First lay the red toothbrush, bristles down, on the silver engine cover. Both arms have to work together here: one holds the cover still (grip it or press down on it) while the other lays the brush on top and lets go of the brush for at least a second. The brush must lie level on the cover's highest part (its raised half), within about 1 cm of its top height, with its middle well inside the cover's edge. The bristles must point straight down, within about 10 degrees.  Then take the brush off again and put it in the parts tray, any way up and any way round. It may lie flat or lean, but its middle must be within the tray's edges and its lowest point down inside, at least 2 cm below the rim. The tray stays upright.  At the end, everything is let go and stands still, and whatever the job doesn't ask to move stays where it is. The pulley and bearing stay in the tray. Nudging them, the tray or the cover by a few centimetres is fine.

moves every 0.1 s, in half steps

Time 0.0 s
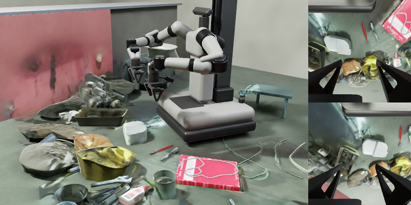C520 R472639738501600497533497406089e510582815 L499641660500600503534503406089e576583625

L501512496500498500500
L503524491500496500500
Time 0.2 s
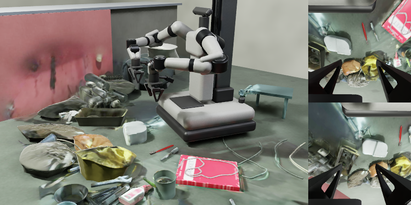C520 R472639738501600497533497406089e510582815 L499642660500600503534503406089e576584625

L510552484498492499491
L509570480497488501491e513504500
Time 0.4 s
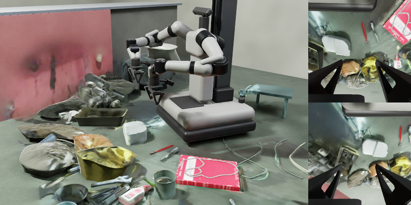C520 R472639738501600497533497406089e510582815 L500647659499600503537503407082e577585625

L515592476498484499481e516512501
L521604471497482497486
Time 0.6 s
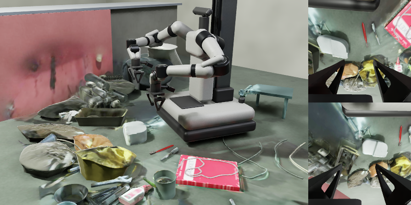C520 R472639738501600497533497406089e510582815 L501656658499600503541503409069e578587625

L514608467496480499479
L517616476499482497487
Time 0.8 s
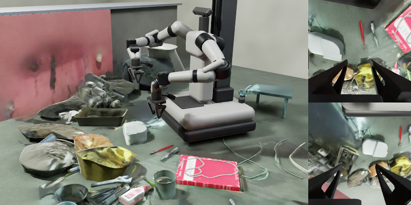C520 R472639738501600497533497406089e510582815 L503667654500600501547501412055e580592626

L510614484500482500486
L506612487499480502494
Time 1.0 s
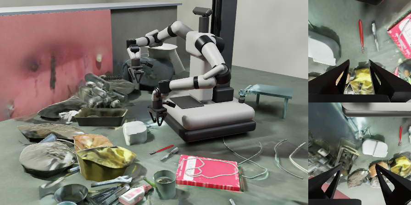C520 R472639738501600497533497406089e510582815 L504678653500600501552501415047e581599628

L506612489500482500500
L507614492500482500500
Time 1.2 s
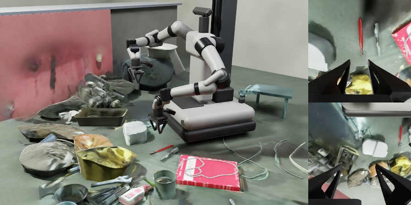C520 R472639738501600497533497406089e510582815 L504687652500600501556500417045e581604629

L502598494500488500500
L501584498
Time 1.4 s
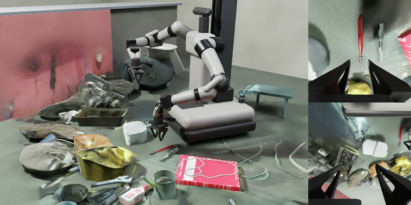C520 R472639738501600497533497406089e510582815 L505698651500600500560500420045e581610632

L496564499
L494550498
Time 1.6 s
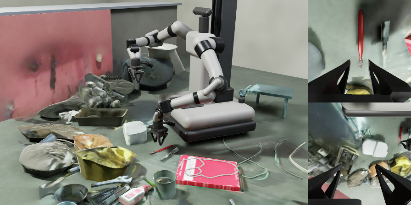C520 R472639738501600497533497406089e510582815 L505706651500600500561500420045e580615635

L496536499
L499528497
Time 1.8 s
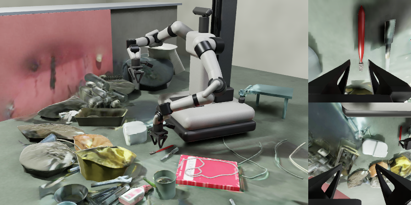C520 R472639738501600497533497406089e510582815 L505709651500600500561500420045e579617637

L497516497
L497510497
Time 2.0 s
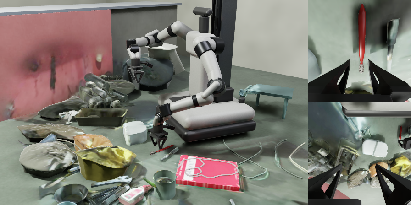C520 R472639738501600497533497406089e510582815 L505711651500600501561501420045e578618638

L498504495
L498502495
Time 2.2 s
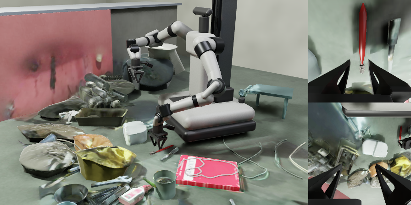C520 R472639738501600497533497406089e510582815 L504711652500600501561501420045e578618638

L500500494
L500500494
L498498493
L500500494
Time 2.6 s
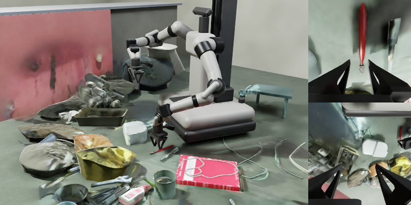C520 R472639738501600497533497406089e510582815 L504711651500600501561501420045e578618638

L499500496
hold
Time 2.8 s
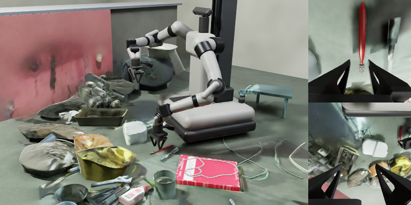C520 R472639738501600497533497406089e510582815 L504711651500600501561501420045e578618638

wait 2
L503504497
L505510498
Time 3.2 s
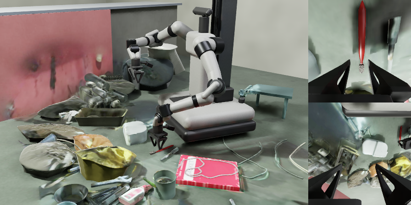C520 R472639738501600497533497406089e510582815 L504711651499600500561501420045e578618638

L505510498
L506512500
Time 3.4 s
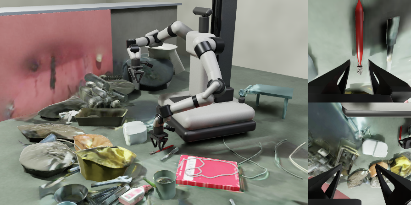C520 R472639738501600497533497406089e510582815 L505712650500600500561500420045e578618638

L503512503
L501510504
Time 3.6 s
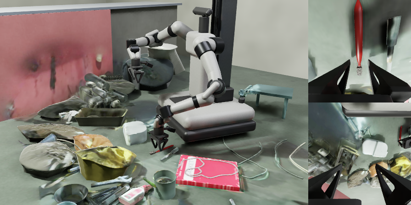C520 R472639738501600497533497406089e510582815 L506713650500600500561500420045e578619638

L501510504502498501493
L499510504501498503493
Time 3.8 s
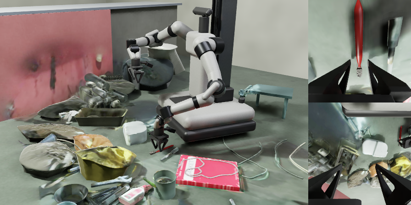C520 R472639738501600497533497406089e510582815 L506714650499600500561501421040e578619639

L499510504500500500495
L501510504
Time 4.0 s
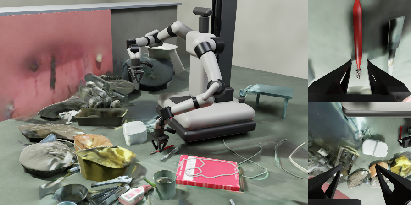C520 R472639738501600497533497406089e510582815 L506715650500600500561500421038e578620639

L496506505
L498506506
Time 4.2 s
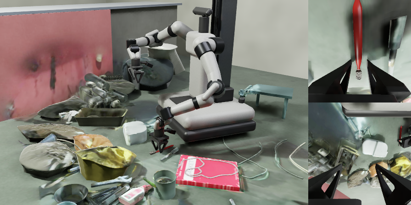C520 R472639738501600497533497406089e510582815 L506716650500600500561500421038e578620639

L498506506
L498508506
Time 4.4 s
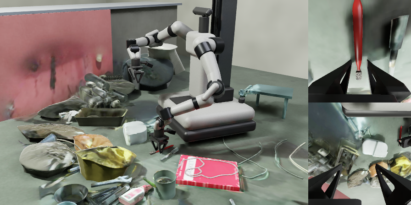C520 R472639738501600497533497406089e510582815 L506717650500600500561500421038e578620640

L498508506
L500500500
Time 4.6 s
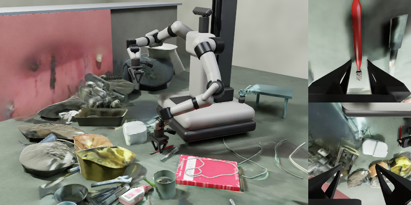C520 R472639738501600497533497406089e510582815 L506717650500600500560500420038e578620640

L500500500
L500498500
hold
L500498500500500500486
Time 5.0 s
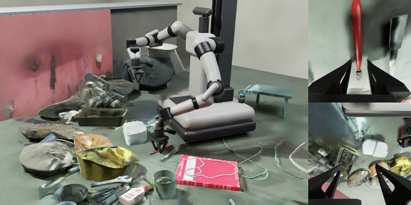C520 R472639738501600497533497406089e510582815 L506717650500600500560500420038e578620640

L500498500500500500486
L499500504500500500476
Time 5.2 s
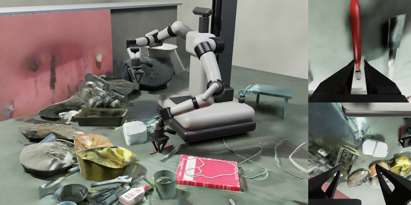C520 R472639738501600497533497406089e510582815 L506716649500600500560500420019e578620640

L499500504500500500485
L499500504500500500492
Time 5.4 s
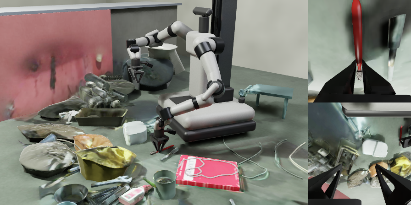C520 R472639738501600497533497406089e510582815 L506716649500600500560500420014e578620640

L497498501500500500495
L497500501500500500495
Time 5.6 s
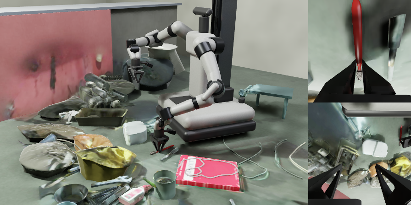C520 R472639738501600497533497406089e510582815 L506716649500600500560500420014e578620640

L499500502500500500495
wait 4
R504502495495500496500 L501490503
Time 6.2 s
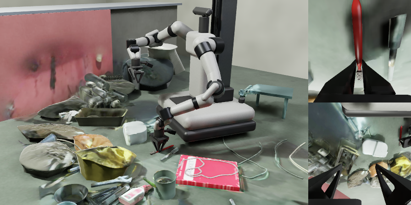C520 R472639738501600496533496406089e510583815 L506716650500600500560500420014e578620639

R505506491489502494500 L499478502
R513512481479504486500 L501458498
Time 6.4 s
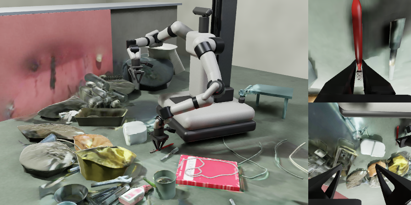C520 R473639736503600491532491406089e510583815 L506714651500600502560501420014e579619639

R514518477472506482500e506500506 L502444494500500500490
R519522470464506477500e508508507 L498424499513500505490
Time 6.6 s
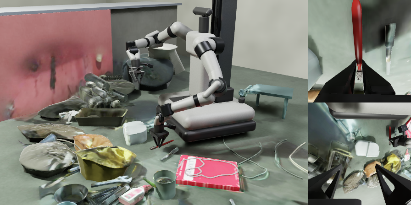C520 R475641733511597479529477407089e511584816 L506708653500600505560504420014e580616636

R519522469462508476500 L494414500525500509490
R521518465460508476494 L491414501535500514490
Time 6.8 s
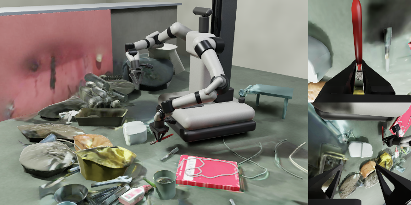C520 R477642729517592466524462411088e511586816 L505700654496599516561515422014e582612633

R525522464462508474494 L487416506541500516490
R521520463462508476489 L487422519545500516490
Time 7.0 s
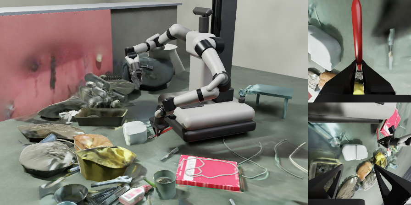C520 R478643727522587457520452414083e512589817 L504694655492596527560527425014e583608631

R522516461460506476493 L485424524545500516490
R522516461460506476488 L481428525545498516490
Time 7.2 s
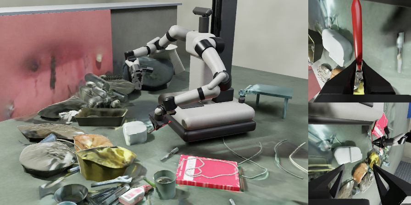C520 R481645722529576441512437424074e514596816 L502684660485587547557546432014e583607630

R522514461462508476493 L479430529545498516490
R521510458460508476489 L475434536547500516490
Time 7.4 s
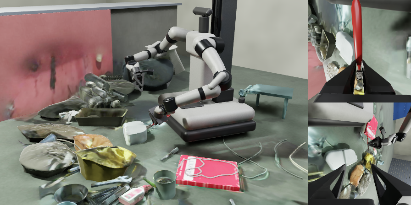C520 R483646718533565431505426433066e516603815 L500677663480578560555559441014e583607630

R520510460460506476493 L470432543549500517490
R521510458460506476488 L468436550549500517490
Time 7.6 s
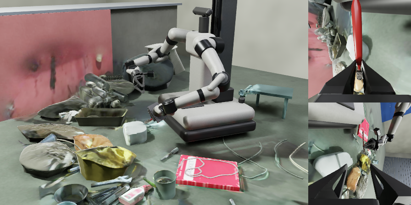C520 R484646715535555424499420441060e517608813 L498673667478568569553568450014e582608631

R521506457460506476493 L465436551548498519490
R519506458460508476489 L465440553548498519490
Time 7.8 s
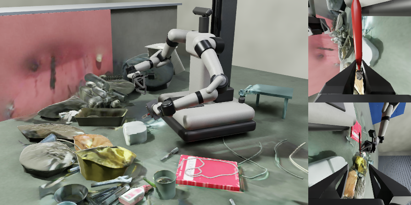C520 R486647710538538415489411455052e520617809 L494665673472551582547581466014e579612633

R518504460460508476493 L466442556549500517490
R519502458460508476495 L468450561549500517490
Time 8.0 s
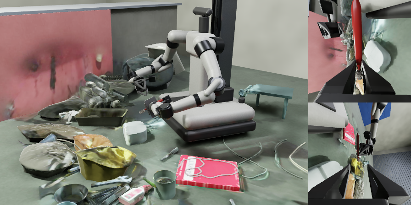C520 R488647706538523410480407468045e523623804 L490659678470535589543588480014e577617637

R519502458462506476500 L465450564551500518490
R516500459469506481500 L468456555545500516490
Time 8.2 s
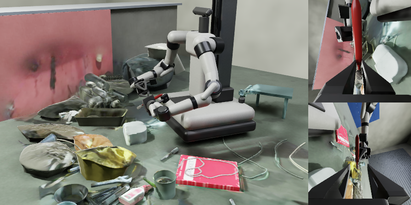C520 R490647702538509408473406480045e526629799 L487655684468518593538593495014e573621641

R513500462477504486500 L474466546538500513490
R513498462487502494500 L481474530526498511490
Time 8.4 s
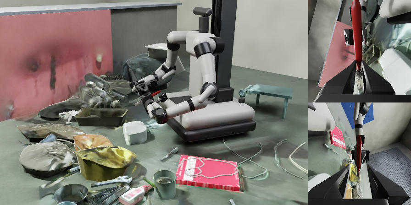C520 R491647698537502407469406486045e528633795 L484651688467505594534594507014e570625645

R516500459493502495500 L487486519517498506490
R514500465 L497496508508500503490e492496499
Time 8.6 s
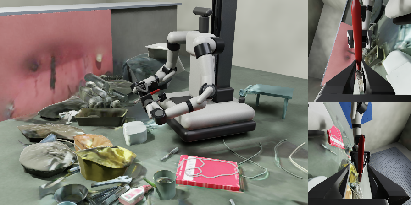C520 R492648695536500407468406488045e529634793 L483650690467499594532594512014e569627647

R517500470 Le495488490
R508498482 L505504498
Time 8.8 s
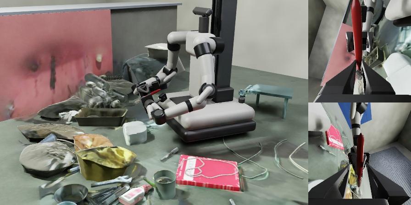C520 R493647693536499407467406489045e530635791 L484650691468498595532594513014e569626647

R506500487e496496501 L499500491
R505502493e495496502 L500502494
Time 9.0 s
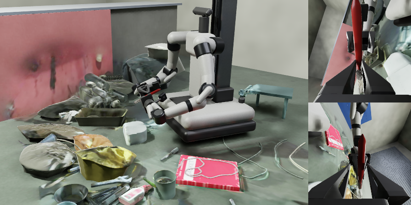C520 R494648691536498407466406489045e530636791 L484650691468498595532594513014e569626646

L500502494
R496498501 L499502496
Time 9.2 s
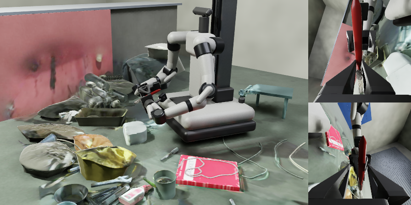C520 R495648691536498407466407489045e530635791 L484650691468498595532594513014e569626646

R496496501
R496498501
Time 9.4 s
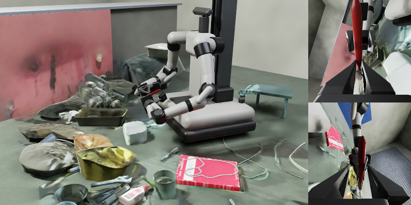C520 R495648691536498407467406489045e529635791 L484651691468499595532594512014e569626646

hold
hold
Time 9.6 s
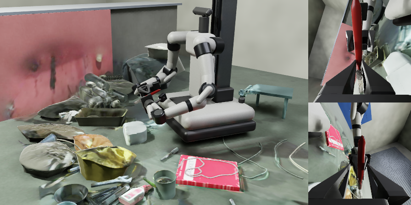C520 R494648691536499407467406489045e529635791 L484651691467499595532594512014e569626646

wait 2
R498498499500500500489
R498496499500500500489
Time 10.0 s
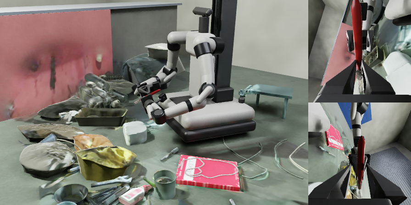C520 R494648691536499407467406489037e529635791 L484651690467499595532594512014e569626646

R498496499502500501468
R501498498500500500475
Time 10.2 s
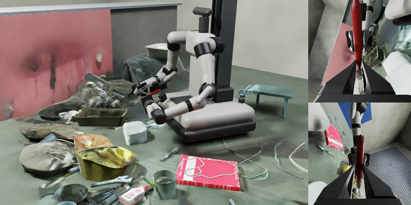C520 R493647691535499406467406489019e529635791 L484651690467499595532594512014e569626646

R503500499500498500486
R504500499500498500493
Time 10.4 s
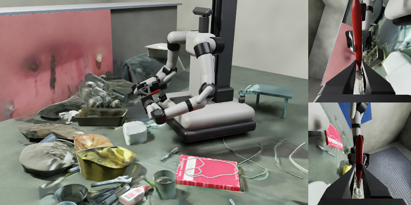C520 R493647691535499406467406489016e529635791 L484651690467499595532594512014e569626646

R504500501499498502493
R504500499499500502493
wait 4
L502500501500500500527
